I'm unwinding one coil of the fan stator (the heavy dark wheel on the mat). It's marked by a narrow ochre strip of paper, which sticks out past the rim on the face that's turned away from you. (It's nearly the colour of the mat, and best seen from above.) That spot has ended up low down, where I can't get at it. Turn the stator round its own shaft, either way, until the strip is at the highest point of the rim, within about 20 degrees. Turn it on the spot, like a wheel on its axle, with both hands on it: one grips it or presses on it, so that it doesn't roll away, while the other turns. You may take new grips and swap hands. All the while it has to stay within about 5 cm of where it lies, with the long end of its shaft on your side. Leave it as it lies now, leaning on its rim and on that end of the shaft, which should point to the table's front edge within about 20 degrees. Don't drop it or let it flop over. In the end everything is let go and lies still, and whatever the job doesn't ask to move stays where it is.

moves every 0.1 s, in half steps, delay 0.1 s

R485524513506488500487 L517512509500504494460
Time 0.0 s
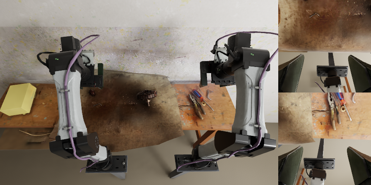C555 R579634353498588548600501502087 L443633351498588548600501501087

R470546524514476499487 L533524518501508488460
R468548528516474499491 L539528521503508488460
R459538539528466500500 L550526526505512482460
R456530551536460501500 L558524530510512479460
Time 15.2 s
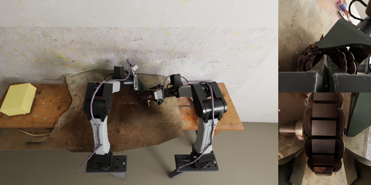C555 R513698383408538511481434572066 L508687389592530526540430440000

R500500500500500500465 L499506488490498503500
R500500500500500500465 L499506488490498503500
R500500500500500500478 L501506490490500501500
R500500500498500500485 L501506490492500501500
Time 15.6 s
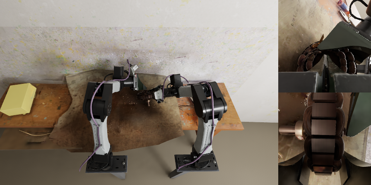C555 R513698384408538511480433572046 L508687389591531527541431441000

R500500500498500500485 L501506490492500499500
R500500500498500500485 L501504492492500499500
R505500508500508496490 L501504492494502500500
R511500519503516490490 L501504492494502500500
R519502521503528482490 L500502494494502500500
R526502526506540472490 L500502494494502500500
R532498524509550463490 L500502494494502500500
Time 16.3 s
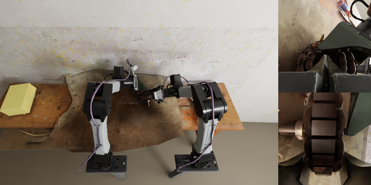C555 R513698384409539513481433572046 L508687389591532527542430442000

R540496525507558458490 L500500496494502500500
R546494523507562456490 L500498498
R553494522509566455490 L502496500
R559490522509568455490 L502494504
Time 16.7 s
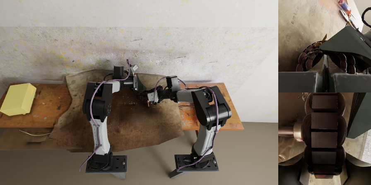C555 R513698383420553528481433572046 L507687388591532527542429443000

R563488523511570455490 L502492506
R565484519511570455490 L501490510
R569482517513572453490 L501488510
R571480515513574453490 L501488512
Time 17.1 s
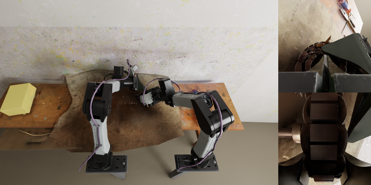C555 R512697381437565543481433572046 L507687388591534526542428445000

R571476513516574451490 L501486516506502498500
R565476515515564459490 L501486516506502498500
R559474516515554465490 L501484518508502499500
R557476518512546473490 L501484518510502497500
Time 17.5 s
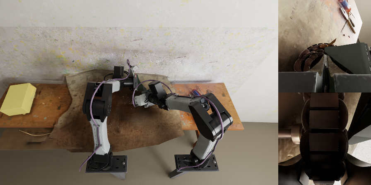C555 R511697380458571556482433572046 L507688387590535525543427447000

R553476520512540479490 L501484520510502497500
R546476523511534485490 L502484522512502497500
R542476525511530487490 L502482522512502497500
R542476525511528489490 L502482522512502497500
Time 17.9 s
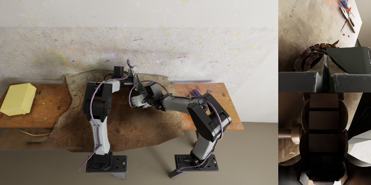C555 R511696379465573559482433572046 L507688387590535524543426448000

R542476525511526491490 L503486520512502497500
R542476525511526491490 L501490516512502497500
R542476525511526491490 L501496510510502497500
R544476527511526491490 L501498508508502499500
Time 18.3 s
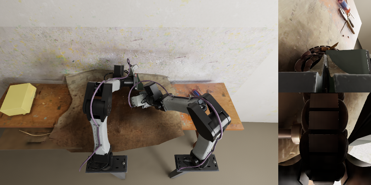C555 R511696379466573559482433572046 L508687388591534525542426447000

R544476525511526491490 L500496506508502499500
R542476525511524491490 L500498504506500498500
R540478525511522491490 L500498504506500498500
R536478525513518493490 L500500502506500500500
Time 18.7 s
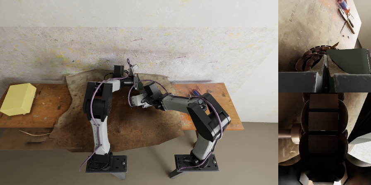C555 R512696379469574559484434574046 L508687388591533525541427446000

R530478524513516493490
R522478522512512495490 L500502498
R515478521512508497490
R505478518510504501490 L500504498
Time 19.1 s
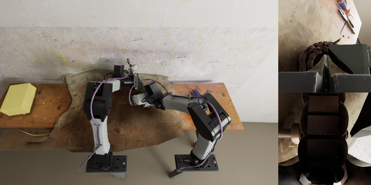C555 R516696380476575562486434574046 L508686388591533525541427446000

R495480516510500503490 L500504496
R489480513510496505490 L500506496
R485480511508496505490 L500506494
R483480511508496505490 L500506494
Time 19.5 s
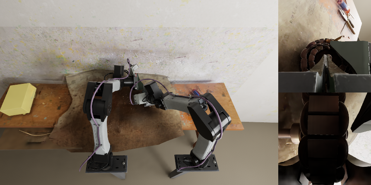C555 R518696381479575563487434574046 L508687388591533525541428445000

R485482511508496505490 L500506494
R485482511508496505490 L500506494
R485482509508496505490 L499506492
R485482509508496505490 L499506492
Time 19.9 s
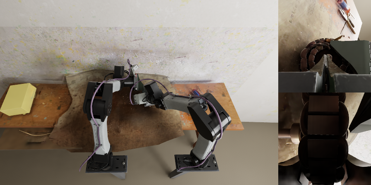C555 R518696381479575563487434574046 L508687388591533525541428444000

R485482509508496505490 L498506494
R485482509508496505490 L499506492
R485484509508498507490 L499506492
R487484509508498507490 L499506490
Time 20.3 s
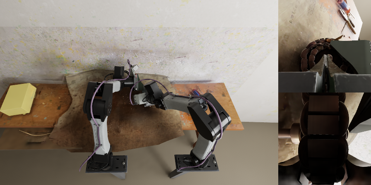C555 R518696381479575563486434574046 L508687388591532525541428444000

R492500495498498504532 L499508490
R495514484488498499532 L501508488
R485516481485488507525 L499508488
R477534464477474512500 L499508486
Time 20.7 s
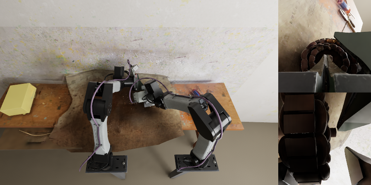C555 R518692384479571567487430570078 L508687388591532526541429443000

R471532464476462522500 L499508486
R465530461476452532500 L499510486
R465526459477446540500 L499510484
R465524457479442545500 L499510484
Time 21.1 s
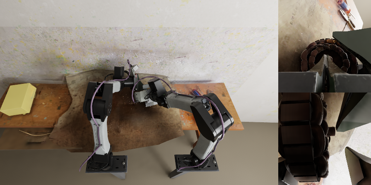C555 R517693384466571562486431571078 L508687389591531526541430442000

R467522458481442547500 L499508484494500502500
R469520458482440549500 L499508486492500501500
R471520458482440549500 L499506486492500501500
R471522460482440549500 L501506488492500501500
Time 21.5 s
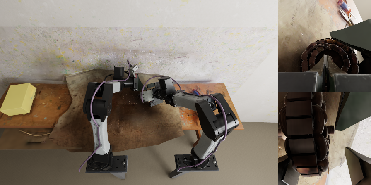C555 R517692384442564551486431571079 L508687388591531527541431441000

R469526462482440551500 L501506488492500501500
R463534459480438553500 L501508490492500501500
R461538457478442549487 L501508492492500499500
R461540457477448542487 L501506492492500499500
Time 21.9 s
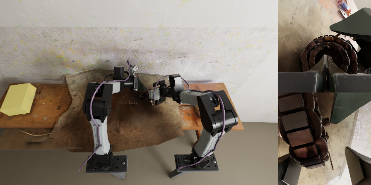C555 R519692386423551539487429569077 L508687388591531527541430441000

R459534455477454536491 L500506494492500499500
R463528457480464529500 L500504494492502499500
R465528457480470523500 L500504496492502499500
R469532460479476519500 L502504496494502500500
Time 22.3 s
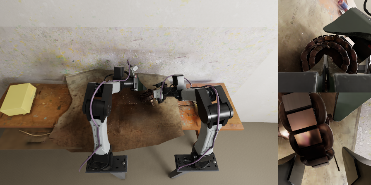C555 R518695388415544530488429569067 L508687388591532527542430442000

R469530460479476517500 L502502496494502500500
R471530458479478515500 L502500498494502500500
R471528454479478515500 L504500500
R471530452479478515500 L504498500
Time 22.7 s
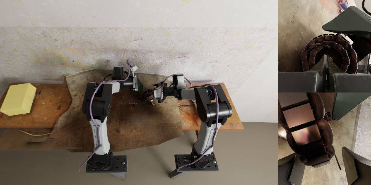C555 R518695389414542529488428569067 L507687388591532527542430442000

R471530452479478515500 L504498500
R471530452477480514500 L504498502
R471530452477480514500 L504496502
R471530452477480514500 L504496504
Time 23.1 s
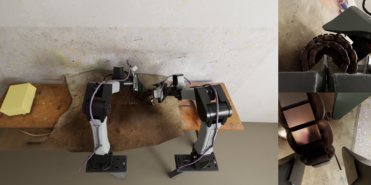C555 R518695389414542529488428569067 L507687388591533527542429443000

R471530452477480514500 L504496504
R484530439479480507520 L504494504
R497526426482480501520 L504494506
R510524411481482491513 L504494506
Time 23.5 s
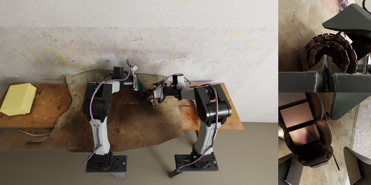C555 R518694390414541529486425565080 L507687388590533527543429444000

R524530395471486484500 L503492508
R534524396470490478500 L503492508
R535522400466492473500 L503492510
R535532408458492471500 L503492510
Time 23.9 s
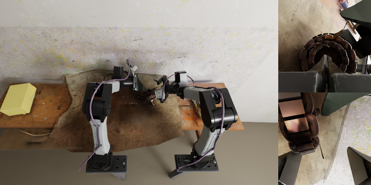C555 R521686390417545534478418554087 L507687388590534526543428445000

R532532424454494471500 L503492510
R522544423451494480500 L503492510
R512566411445494488500 L503492510
R505586398440492496500 L503492512
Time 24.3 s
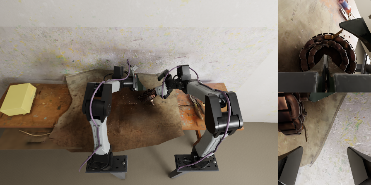C555 R526678393425553539468419548087 L507687388590534526543428446000

R499588398440492500500 L503494512506502498500
R497580404444492502500 L503496510506502498500
R495576407446494504500 L501494510508500499500
R494572411448494504500 L501496508508500499500
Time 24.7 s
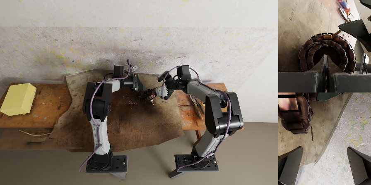C555 R527680391426557537466422552087 L507687388591534524542427446000

R494566415452494505500 L501496508506500498500
R495558425456494503500 L501498508506500498500
R498546440464496501500 L502498506506500500500
R499536454470498500500 L500498504
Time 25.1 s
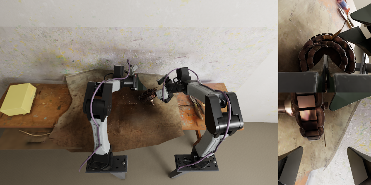C555 R526684385425559530466427558087 L508687388591533524541427445000

R501530464476500500500 L500500504
R502524472482500499500 L500500502
R503520480488500499500
R503512490492500497500
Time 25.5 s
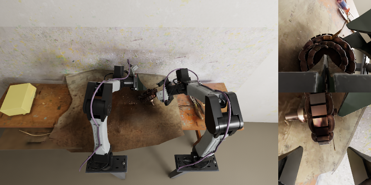C555 R526687381424561524466432565087 L508687388591533524541427444000

R502508496 L500502500
R502504502
R500500506 L498504498
R500496506 L496506498
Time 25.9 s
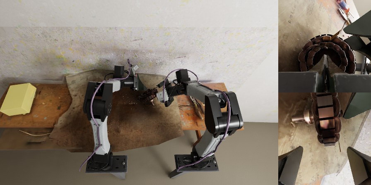C555 R526689379424562521465434567087 L508687388591532524540428444000

R499494508 L496506496
R499494508 L496508496
R500494506 L496508494
R502494506 L496508494
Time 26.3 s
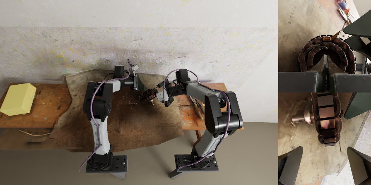C555 R526689379424562521465435567087 L508687388592532524540429443000

R502496506 L496508494
R502496506 L497508492
R500496504 L497510492
R500498504 L497510492
